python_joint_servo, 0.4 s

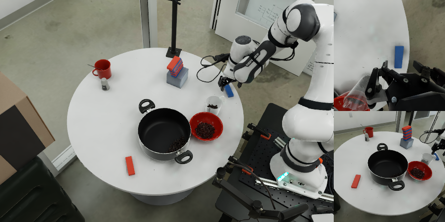R joints -60 42 15 -124 -39 162 -146, 396 -341 34, -2 -1 -100, -70 -71 2, 88. Camera 170 679 1243, 30 -48 -82, -85 -53 1
arm.servo_j([-1.051, 0.737, 0.258, -2.161, -0.689, 2.826, -2.544])
arm.gripper.move(0.088)

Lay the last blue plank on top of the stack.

arm.servo_j([-1.050, 0.784, 0.255, -2.122, -0.693, 2.839, -2.535])
